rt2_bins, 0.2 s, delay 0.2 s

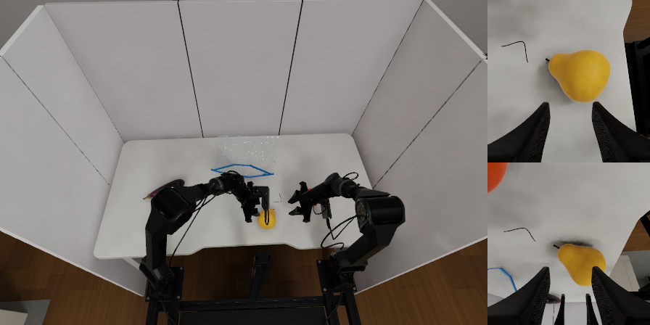R 239 -179 99, 5 54 -84, -100 10 0, 44. L 242 -38 96, -4 -43 -90, -99 11 -1, 44. Camera -197 43 1056, 57 -3 -82, -5 -100 1

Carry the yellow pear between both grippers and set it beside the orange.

0 126 131 127 129 130 127 143 127 132 127 130 129 126 142
